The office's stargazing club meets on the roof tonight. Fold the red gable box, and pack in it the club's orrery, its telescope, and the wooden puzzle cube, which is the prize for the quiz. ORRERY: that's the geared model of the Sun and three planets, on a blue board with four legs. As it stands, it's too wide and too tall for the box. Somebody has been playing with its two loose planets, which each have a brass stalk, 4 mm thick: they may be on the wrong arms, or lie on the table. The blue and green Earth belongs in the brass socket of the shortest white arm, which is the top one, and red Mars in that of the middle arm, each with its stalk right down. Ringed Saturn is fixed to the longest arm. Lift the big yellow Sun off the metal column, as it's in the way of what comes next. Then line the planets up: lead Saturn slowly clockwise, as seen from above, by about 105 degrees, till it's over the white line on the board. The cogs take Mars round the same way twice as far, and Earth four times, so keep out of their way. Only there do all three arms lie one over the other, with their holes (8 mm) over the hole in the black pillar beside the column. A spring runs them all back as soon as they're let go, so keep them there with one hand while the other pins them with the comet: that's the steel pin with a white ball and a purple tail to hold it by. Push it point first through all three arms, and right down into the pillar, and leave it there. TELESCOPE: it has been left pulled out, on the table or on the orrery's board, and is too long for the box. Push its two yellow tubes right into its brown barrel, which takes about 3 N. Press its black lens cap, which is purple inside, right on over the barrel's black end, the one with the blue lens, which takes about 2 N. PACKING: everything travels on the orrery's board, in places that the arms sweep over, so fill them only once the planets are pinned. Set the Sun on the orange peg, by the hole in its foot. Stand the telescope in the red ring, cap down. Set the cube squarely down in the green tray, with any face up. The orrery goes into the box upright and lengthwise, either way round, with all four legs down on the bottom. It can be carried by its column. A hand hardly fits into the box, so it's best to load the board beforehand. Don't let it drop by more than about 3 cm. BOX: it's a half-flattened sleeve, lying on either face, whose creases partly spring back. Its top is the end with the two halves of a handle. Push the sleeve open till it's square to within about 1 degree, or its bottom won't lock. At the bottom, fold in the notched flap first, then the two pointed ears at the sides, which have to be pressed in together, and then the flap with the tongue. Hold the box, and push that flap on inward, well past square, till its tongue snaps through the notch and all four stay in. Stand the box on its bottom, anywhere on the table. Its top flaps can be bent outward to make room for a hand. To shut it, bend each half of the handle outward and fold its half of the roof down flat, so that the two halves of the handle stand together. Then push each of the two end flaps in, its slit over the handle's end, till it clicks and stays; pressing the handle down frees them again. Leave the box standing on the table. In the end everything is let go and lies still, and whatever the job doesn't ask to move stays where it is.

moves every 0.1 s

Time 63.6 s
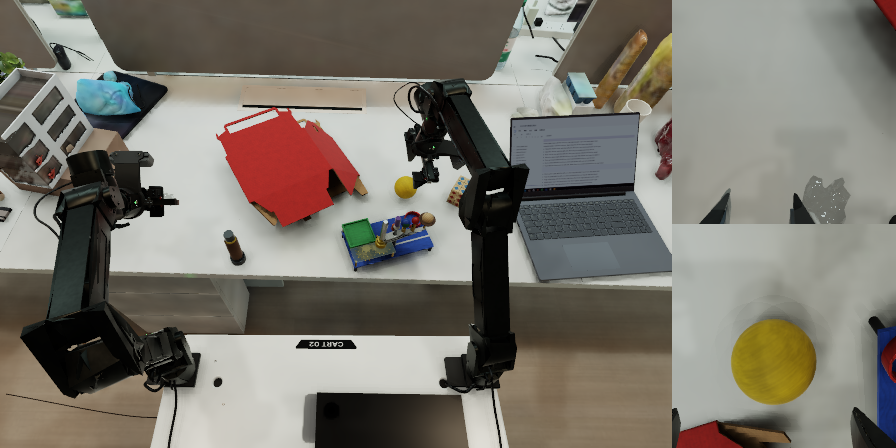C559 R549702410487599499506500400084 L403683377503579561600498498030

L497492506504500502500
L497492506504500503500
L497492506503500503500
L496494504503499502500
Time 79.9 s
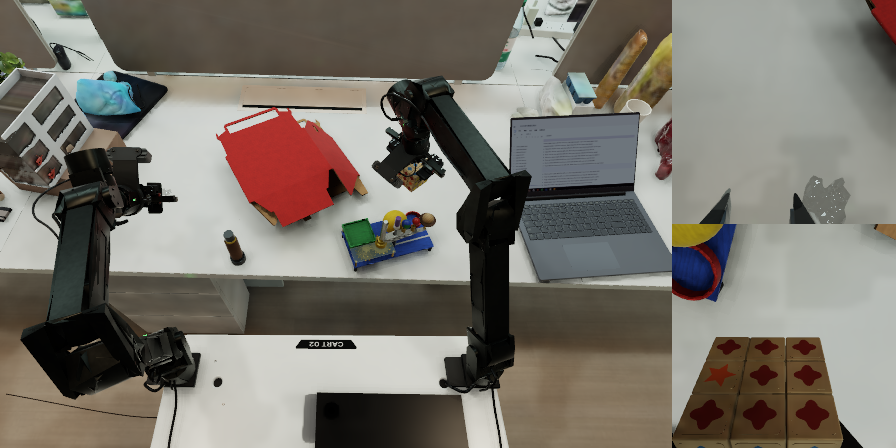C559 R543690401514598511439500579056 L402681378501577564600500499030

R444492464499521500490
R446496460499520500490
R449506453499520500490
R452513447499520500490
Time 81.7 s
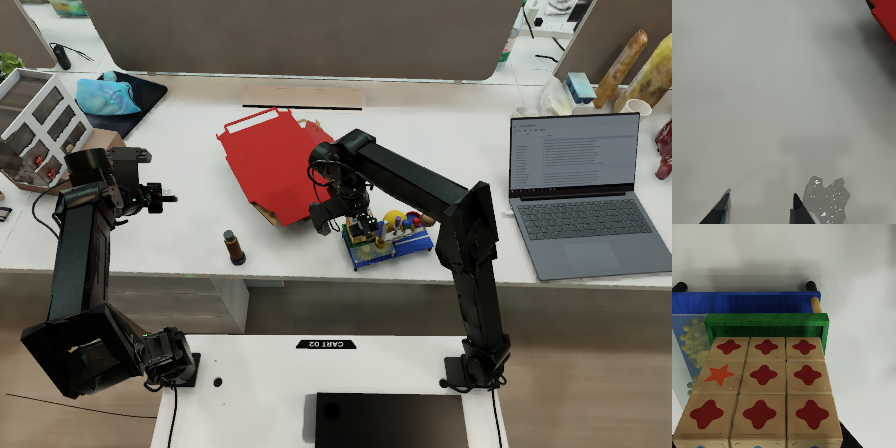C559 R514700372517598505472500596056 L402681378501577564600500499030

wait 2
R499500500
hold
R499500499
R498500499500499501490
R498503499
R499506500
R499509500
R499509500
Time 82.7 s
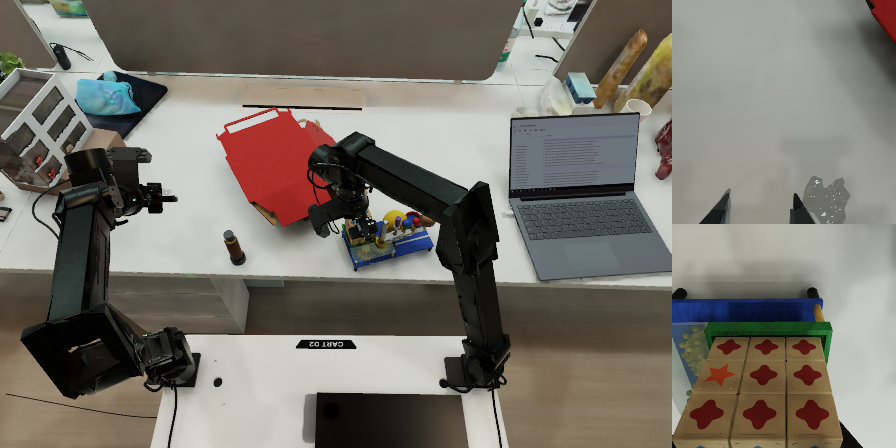C559 R514702371517598505471500596056 L402681378501577564600500499030

R499506500
R500500500
R500500500
hold
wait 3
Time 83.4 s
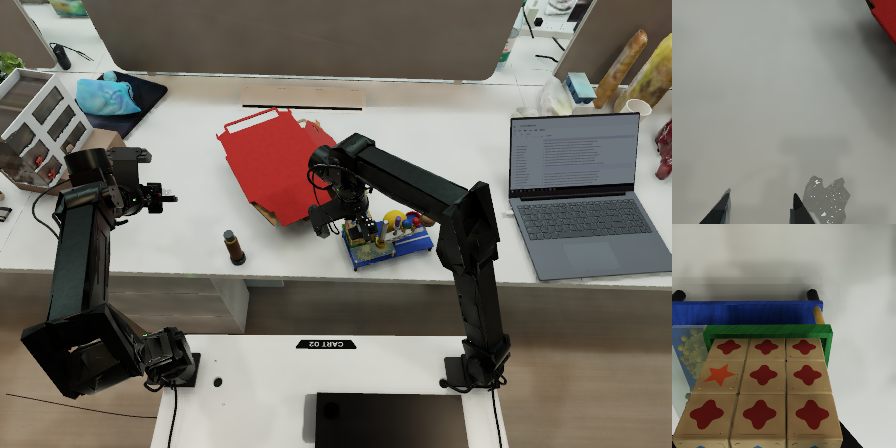C559 R514702371517598505471500596056 L402681378501577564600500499030

R500501500500500500514 L482505506500500501470
R500501501500500500513 L465510511500500501470
R500496500500500500509 L474507510500501501485
R500491500 L492499506
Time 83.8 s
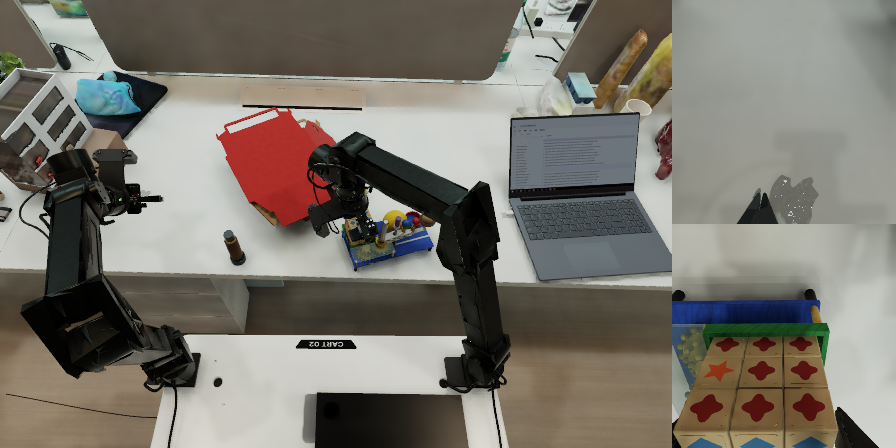C559 R514701372516599506471499596068 L393684380500578562600500501000

R500480499 L501496503502502500500
R500471498 L501498502
R485470494500504504500 L501498501
R471473490499509508500 L501499501
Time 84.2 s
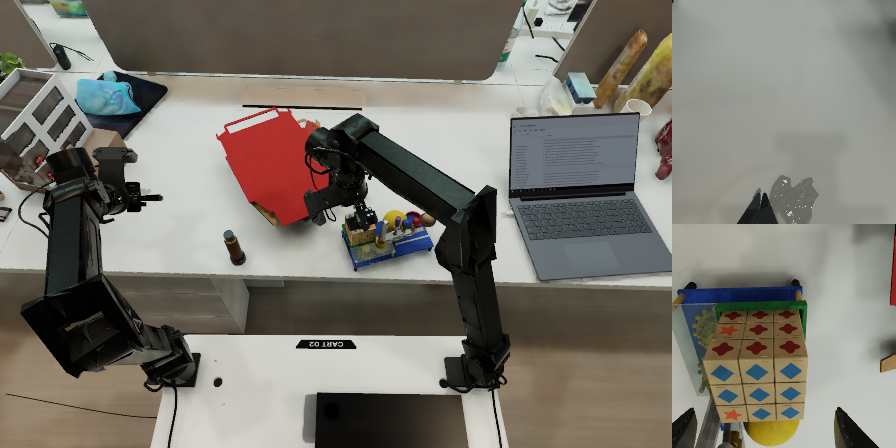C559 R510689372512599507474496596068 L393684381500578563600500500000

R451482487499515515477
R440488485499520519477
R431495486499522522487
R428499488500523524500
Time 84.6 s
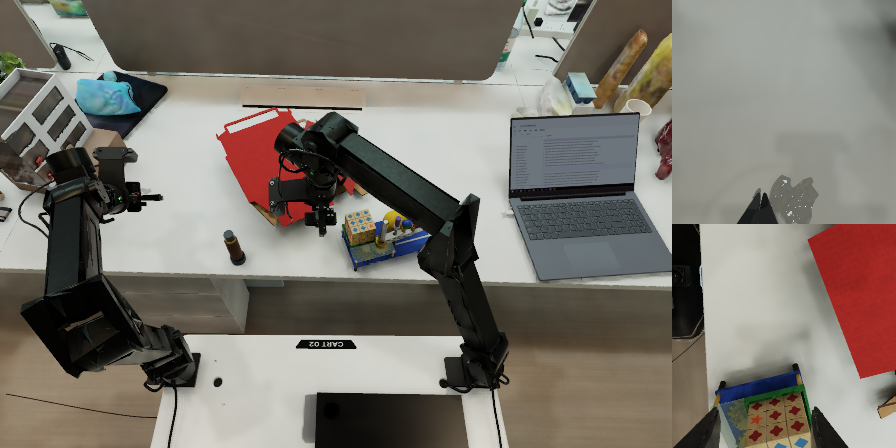C559 R487684366489599508497492600045 L394683381501577563600500499000

R430502490500523524500
R431504491500522523500
R430508492501522524500
R428512492501523525500
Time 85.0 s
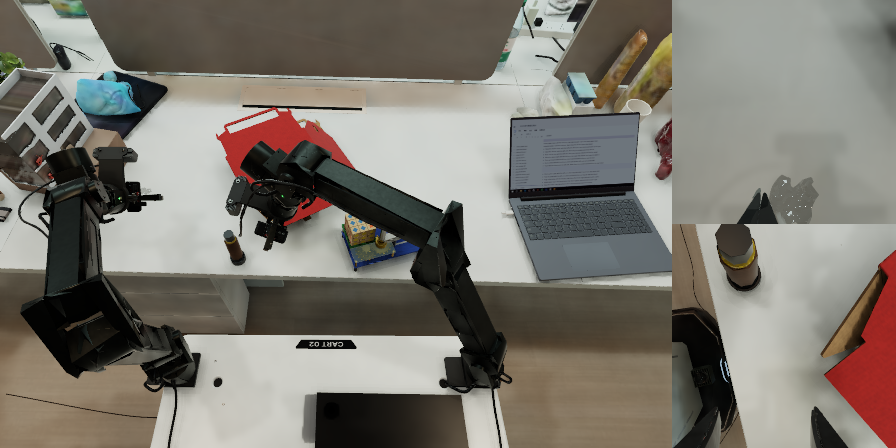C559 R462687361465593515525494597045 L394683381501577563600500499000

R434513495501521523500
R441512498502519521500
R466509502501513513500
R485502504501507506500
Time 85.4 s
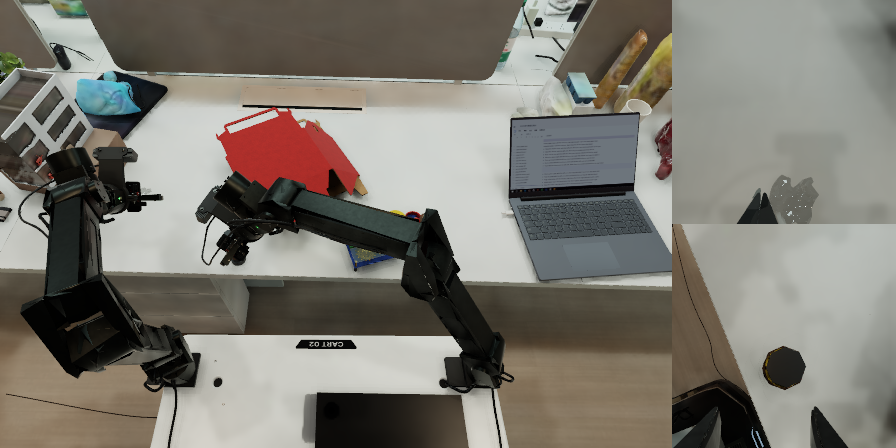C559 R445691358451584522542500591045 L394683381501577563600500499000

R495498505501503503500
R497499505
R497500503
R497500503
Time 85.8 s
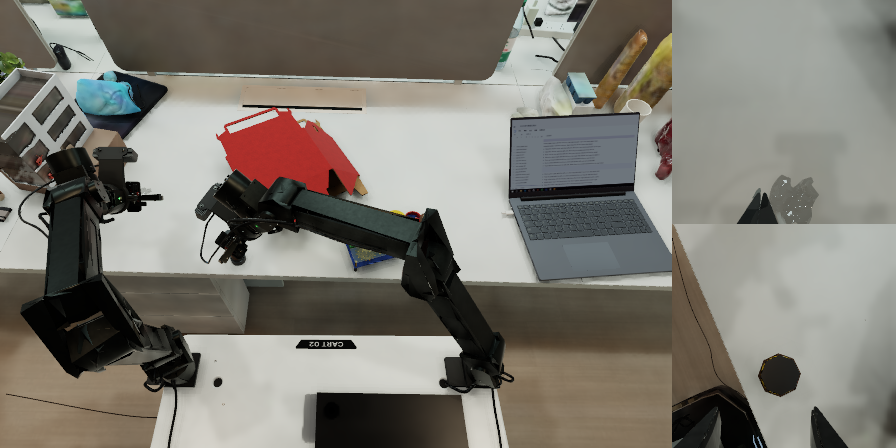C559 R445691359450583524544501590045 L394683381501577563600500499000

R498501502
hold
hold
hold
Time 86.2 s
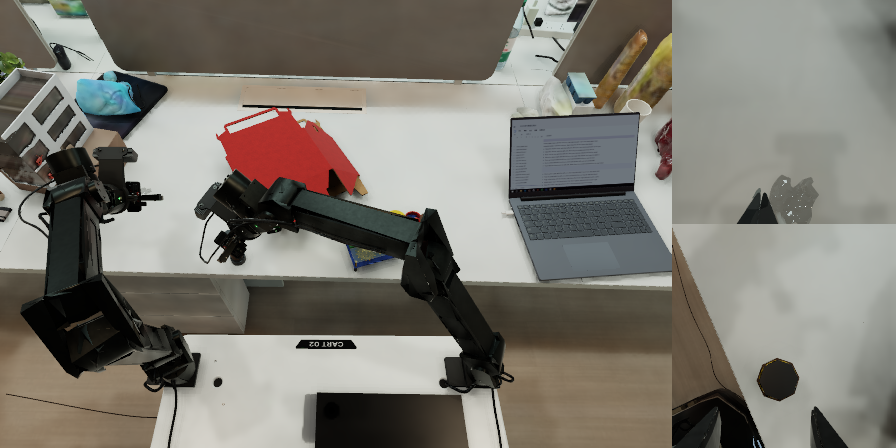C559 R444691359450583524544501590045 L394683381501577563600500499000

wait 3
R496505505
R492511509
R494508507
R493505505
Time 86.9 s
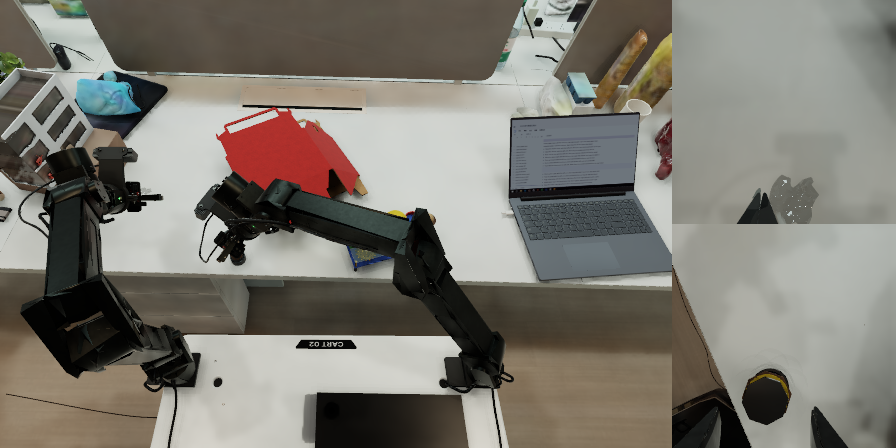C559 R443695362451583524545501589045 L394683381501577563600500499000

R491504504
R492507504
R495505503
R497499502500499501464
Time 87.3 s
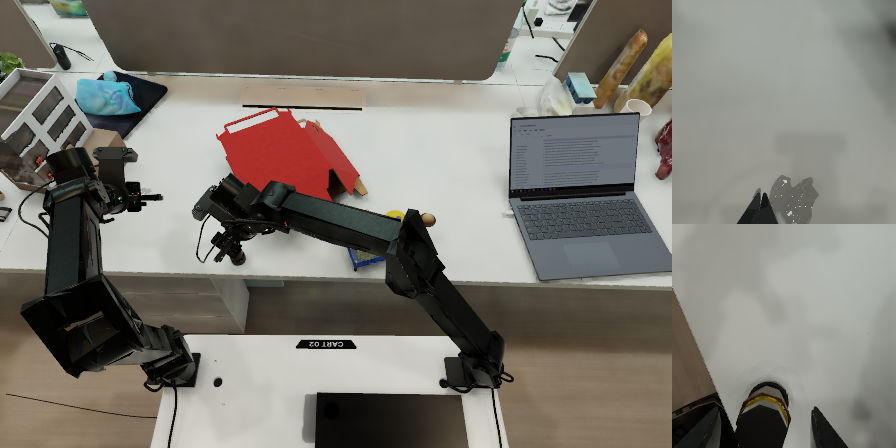C559 R441698363451584525545501589038 L394683381501577563600500499000

R498496501501499501464
R498497500501499501478
R499498500500499500488
R500498499500499500488
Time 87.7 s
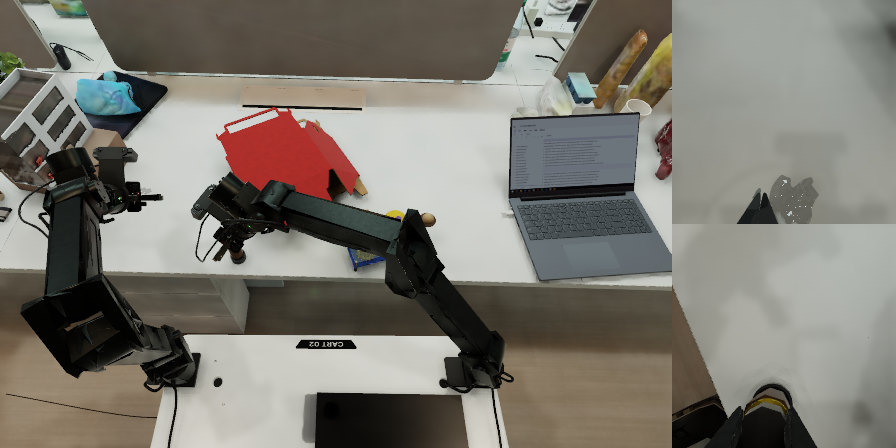C559 R440698363450583524545501589022 L394683381501577563600500499000

R501498497500499500488
R502500496
R503501494
R503502493
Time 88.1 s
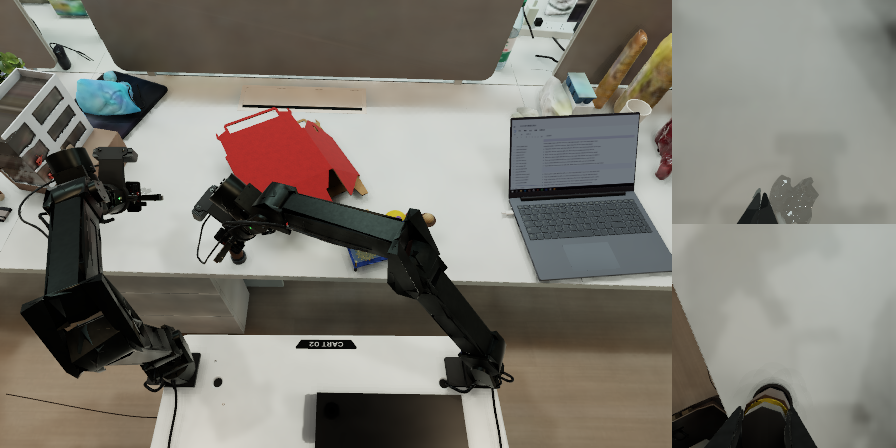C559 R440698363449583525545500589022 L394683381501577563600500499000

R502504494
R503507496
R503507496
R502507496
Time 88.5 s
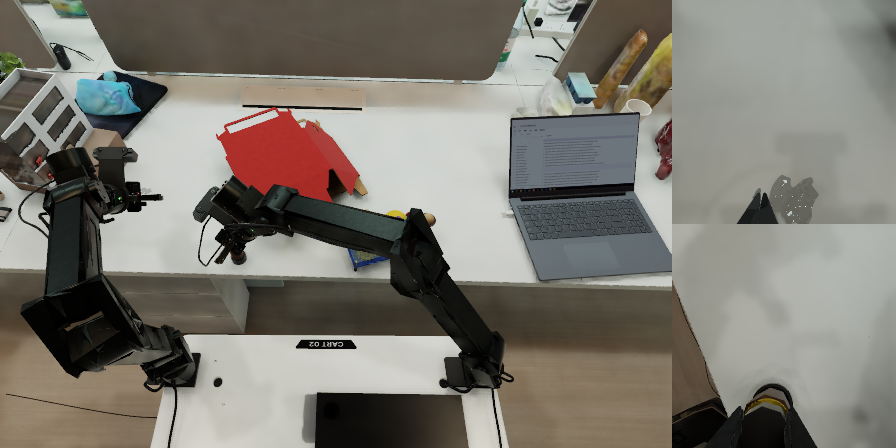C559 R441698362449582526545500589022 L394683381501577563600500499000

R502507496
R502506496
R502506496
R502507496
R502506496
R502506496
R502506496
R502498497
R501490498
R503474501
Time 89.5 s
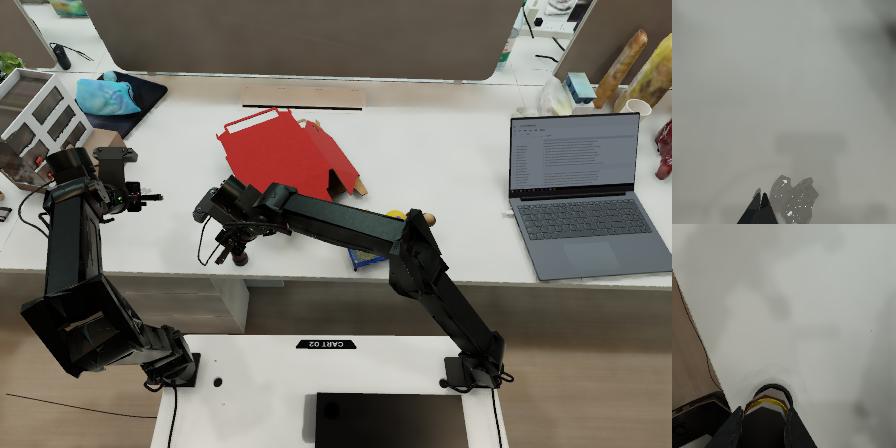C559 R441697362451584524544500590022 L394683381501577563600500499000

R503459505
R516451517502499502490
R530455525502498502490
R541458530502498502490
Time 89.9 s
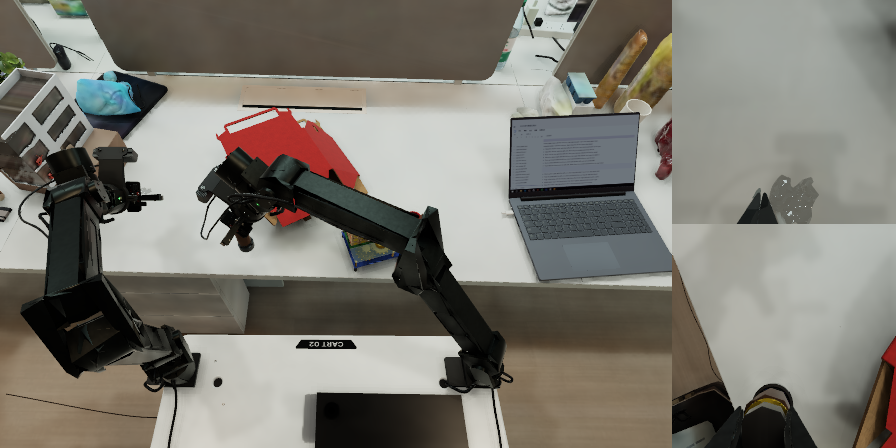C559 R448683367451584522543501590022 L394683381501577563600500499000

R544453534504498504490
R539463527503497503490
R533477518502496502490
R530483515502497502490
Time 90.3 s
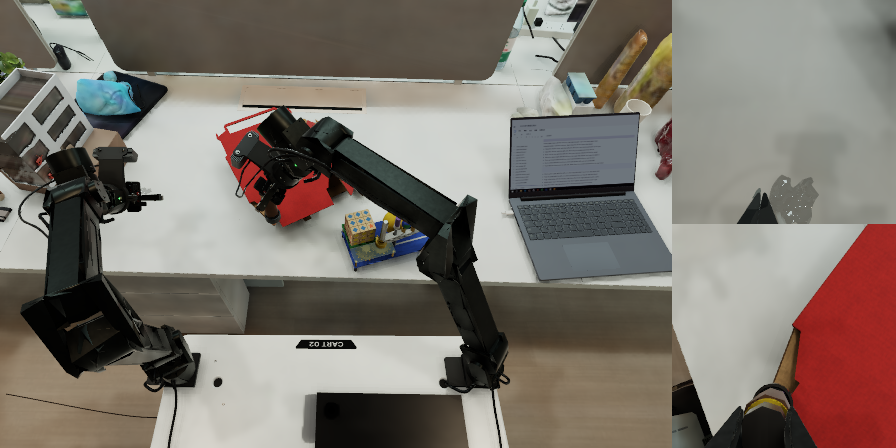C559 R464674378449583523541500591022 L394683381501577563600500499000

R520484512502498503490
R521484513503498503490
R526487513502498502490
R532486517502498502490
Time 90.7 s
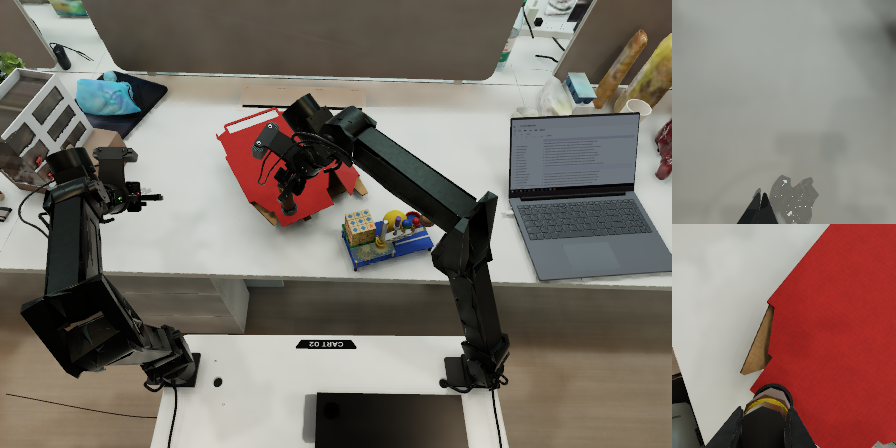C559 R473672382449583522539500592022 L394683381501577563600500499000

R534485519503498503490
R534486517503498503490
R532486516503497503490
R522487511502498502490
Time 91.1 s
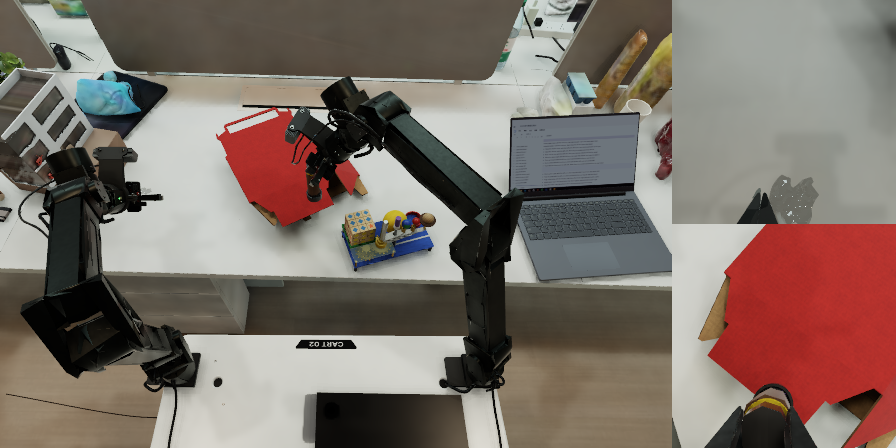C559 R487670390448582522539500592022 L394683381501577563600500499000

R524490510502498502490
R528491509502497502490
R534490512503497502490
R526491510503498502490
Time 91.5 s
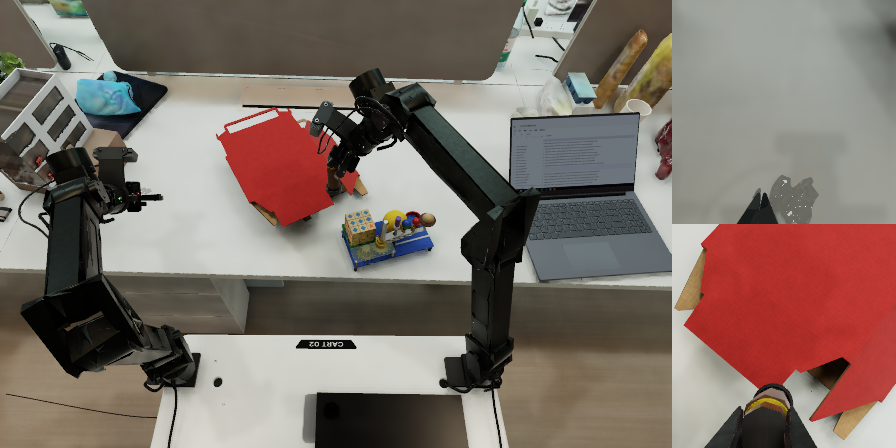C559 R499669394448583521538500593022 L394683381501577563600500499000

R525493507502498502490
R528495505502497503490
R535495507502497502490
R526494507503498502490
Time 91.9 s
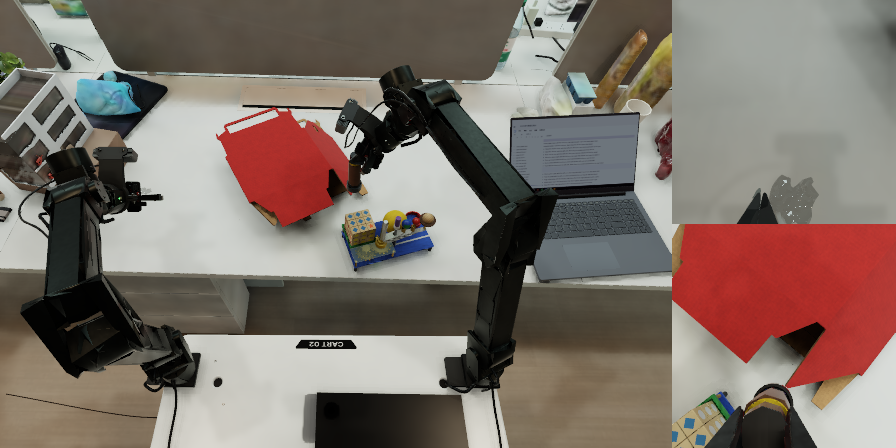C559 R511670397447582521537500593022 L394683381501577563600500499000

R525496504503498502490
R527497502502497502490
R535497506503497502490
R522496504503498502490
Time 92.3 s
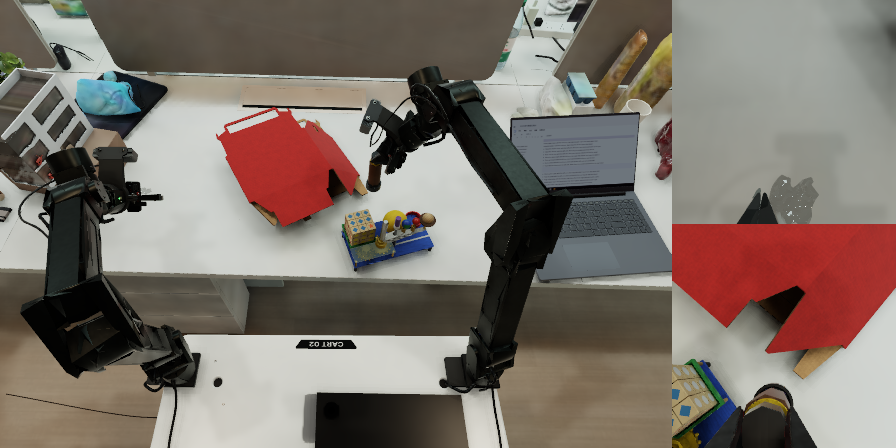C559 R523672398447582520535500594022 L394683381501577563600500499000

R520498500503497502490
R524500498503496503490
R535501500503498502490
R522498501503499501490
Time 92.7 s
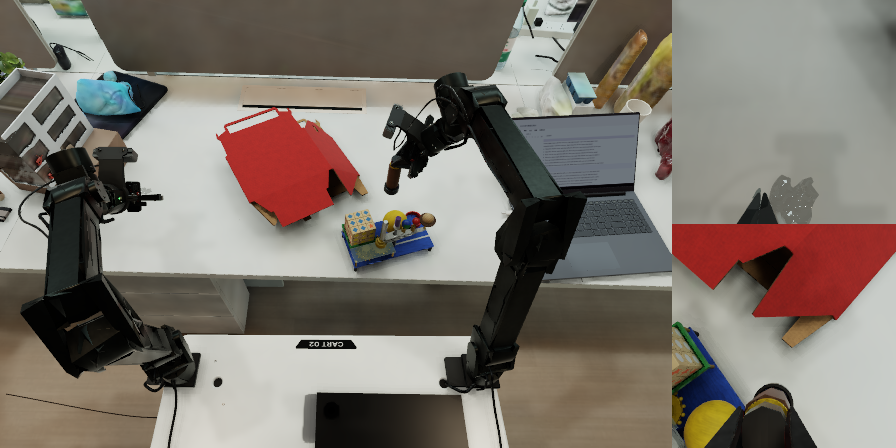C559 R533675398446582519534500594022 L394683381501577563600500499000

R518501495503498502490
R520506489502497502490
R525507490502498502490
R523507490504498502490
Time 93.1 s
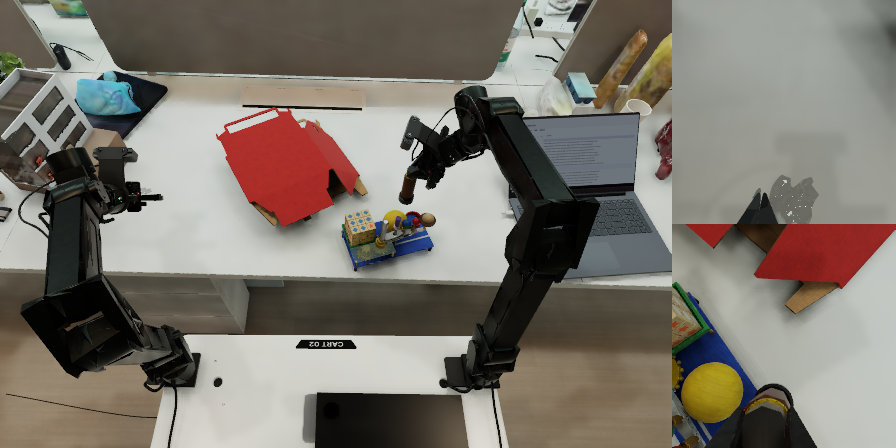C559 R543680393446582518533501595022 L394683381501577563600500499000

R519506490504498502490
R516504492504498502490
R513502494503498502490
R505502494503499502490
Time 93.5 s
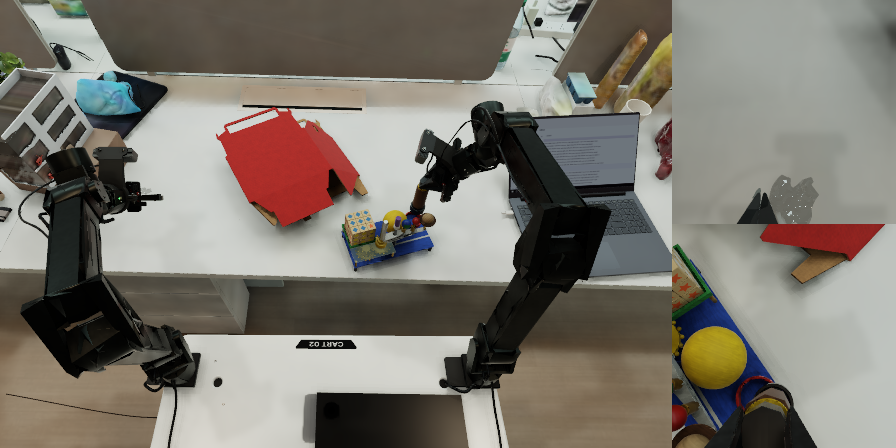C559 R549685389445582518532501595022 L394683381501577563600500499000

R499502494503499502490
R497500495503499502490
R497498498503499502490
R496497499503499502490
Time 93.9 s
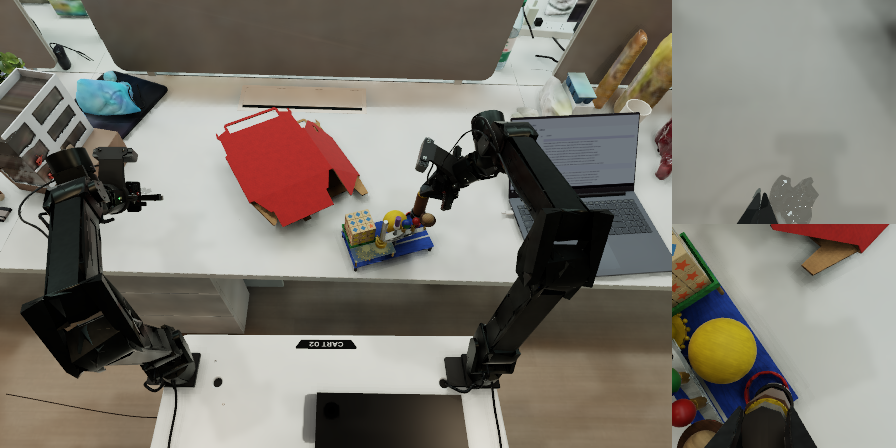C559 R549687387445582518531500595022 L394683381501577563600500499000

R495498498503500502490
R495498498502500502490
R495498498
R496497499
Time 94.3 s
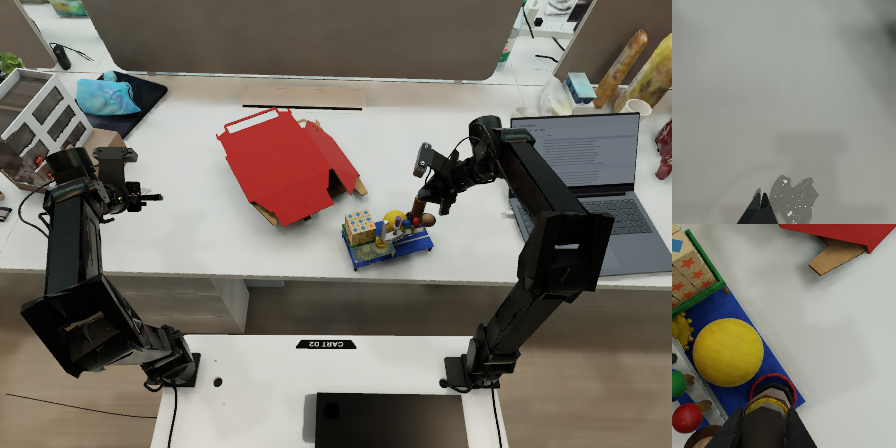C559 R548689385445581518530499595022 L394683381501577563600500499000

R497495500
R498495501
R498495501
R498495501
R498495501
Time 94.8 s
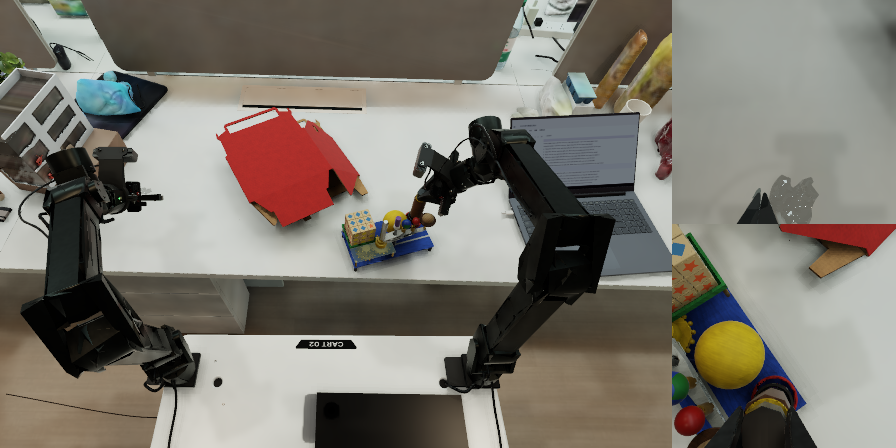C559 R548688385444581519531499595022 L394683381501577563600500499000

R499496501
R499498501
R500498501
hold
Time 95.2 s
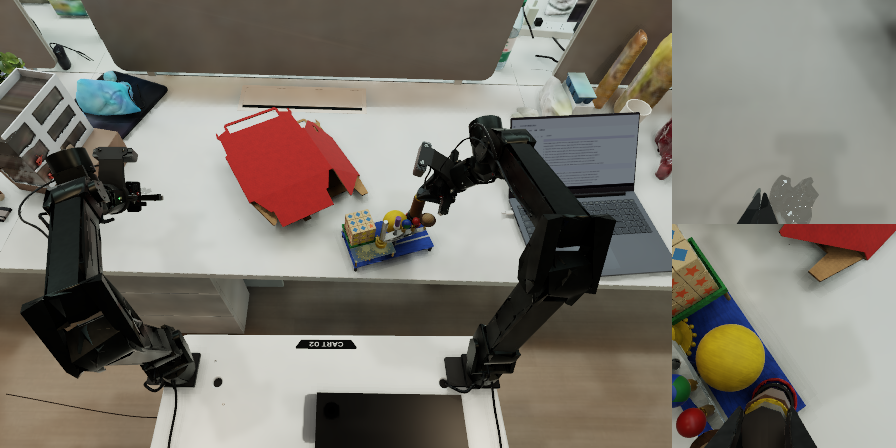C559 R547688385444580519531499595022 L394683381501577563600500499000

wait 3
R500501500
R500502501
R500505501
R500507501
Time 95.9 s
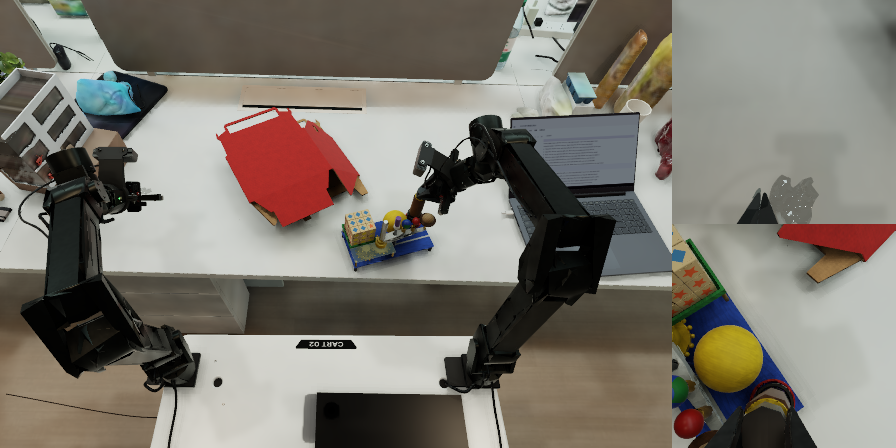C559 R547688385444580520531498595022 L394683381501577563600500499000

R500510501
R500510501
R500510501
R500511502
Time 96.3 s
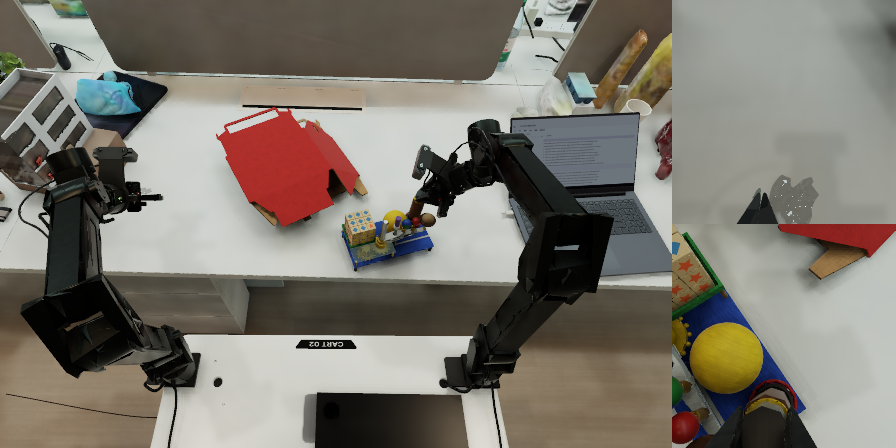C559 R547690385443580519531499595022 L394683381501577563600500499000

R500511501
R500508501
R500505501
R500504501
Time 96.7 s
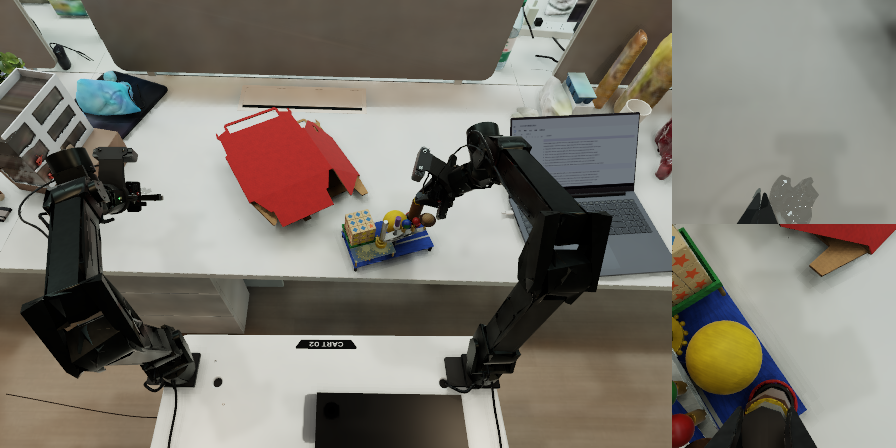C559 R547692385443580519531499595022 L394683381501577563600500499000

R500504501
R500504501
R500504501
R500500500
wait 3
R500501500500500500514 L518508506499499500500
R500501500500500500514 L535517513498498500500
R501498499500500500510 L548525518497496500500
